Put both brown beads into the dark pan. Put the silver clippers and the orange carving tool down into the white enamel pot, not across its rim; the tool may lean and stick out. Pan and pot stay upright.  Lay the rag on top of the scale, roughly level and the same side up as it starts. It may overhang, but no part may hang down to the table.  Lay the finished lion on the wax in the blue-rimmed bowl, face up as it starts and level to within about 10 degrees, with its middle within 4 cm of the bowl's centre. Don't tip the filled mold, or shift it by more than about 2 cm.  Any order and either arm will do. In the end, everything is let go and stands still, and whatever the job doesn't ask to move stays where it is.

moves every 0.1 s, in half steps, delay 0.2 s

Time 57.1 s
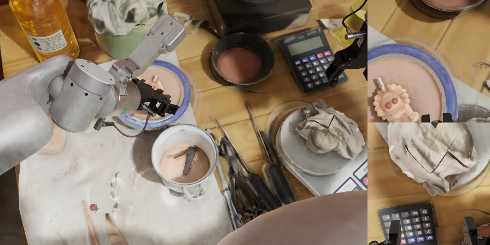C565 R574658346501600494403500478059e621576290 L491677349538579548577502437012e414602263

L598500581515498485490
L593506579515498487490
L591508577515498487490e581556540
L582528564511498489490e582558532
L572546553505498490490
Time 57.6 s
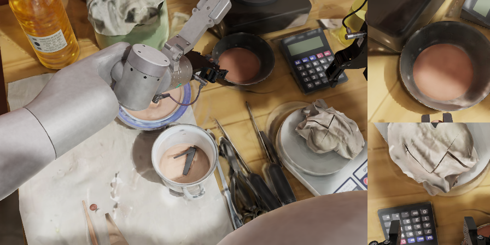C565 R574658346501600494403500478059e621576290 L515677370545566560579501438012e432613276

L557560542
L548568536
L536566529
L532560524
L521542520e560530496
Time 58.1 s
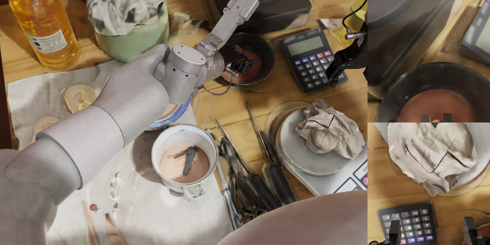C565 R574658346501600494403500478059e621576290 L530690383548561563579500439012e452624281

L515530511e544524495
L508512507500498498514
L504502502500500500513
L500498502500500500511
hold
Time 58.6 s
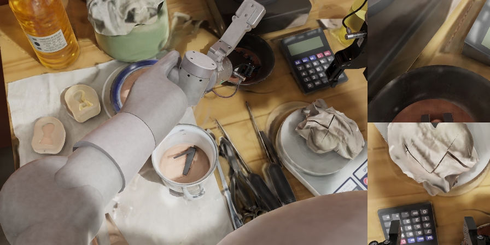C565 R574658346501600494403500478059e621576290 L534698386548561563580500439017e464629281

L502496500
L502496500
hold
hold
hold
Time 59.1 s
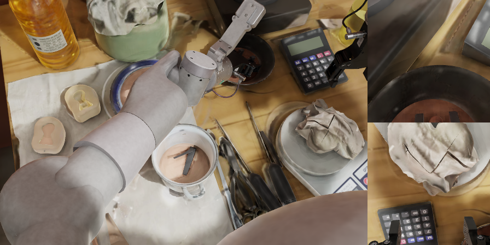C565 R574658346501600494403500478059e621576290 L534698386548561563580500439023e464629281

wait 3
L496488496
L495478492
L487448485
L482424477
L465410459498502502500
L452412444496506506500
L433442429491510513500e404472471
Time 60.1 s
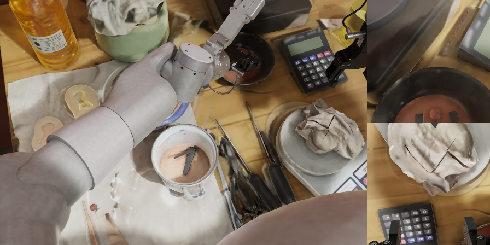C565 R574658346501600494403500478059e621576290 L531687382547562562580500439023e452625281

L424472418487512517500e412478466
L420494412485512519500
L418498412484514521500
L418500412482514521500
L416500412482514521500
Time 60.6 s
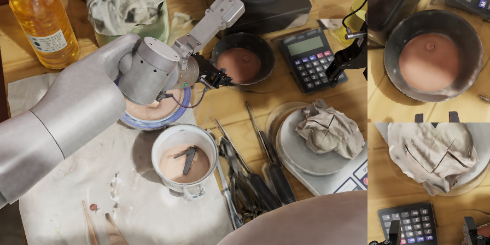C565 R574658346501600494403500478059e621576290 L513677362543575551573504432023e429616274

L416500412484514521500
L414500412484512521500
L414502412482512521500
L416502412482514523500
L416500412482514523500
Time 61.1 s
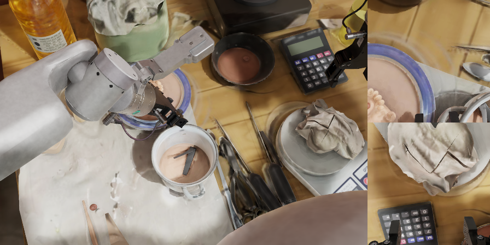C565 R574658346501600494403500478059e621576290 L494678341534587535564505424023e416607265

L416500412482514521500
L414500412484512521500
L414502412484512523500e479438454
L424516418482512521500e490442467
L427528429484512521500
